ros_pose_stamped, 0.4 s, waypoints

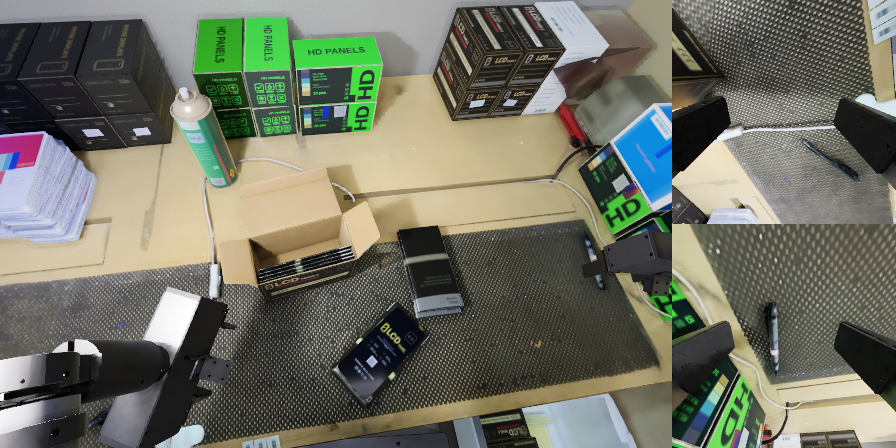R 512 -475 59, 12 -2 -99, 13 99 0, 86. L 388 249 99, 12 -10 -99, -94 32 -15, 86. Camera 334 91 630, 46 -6 -89, -5 -100 4
right_pose: {position: {x: 0.5122, y: -0.4745, z: 0.0586}, orientation: {x: 0.064, y: 0.996, z: -0.004, w: 0.060}}
right_gripper: {position: 0.0860}
left_pose: {position: {x: 0.3884, y: 0.2491, z: 0.0988}, orientation: {x: -0.580, y: 0.811, z: -0.077, w: 0.022}}
left_gripper: {position: 0.0860}

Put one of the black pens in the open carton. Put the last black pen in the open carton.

right_pose: {position: {x: 0.5122, y: -0.4744, z: 0.0587}, orientation: {x: 0.064, y: 0.996, z: -0.004, w: 0.061}}
left_pose: {position: {x: 0.3840, y: 0.2706, z: 0.1043}, orientation: {x: -0.650, y: 0.756, z: -0.073, w: 0.019}}
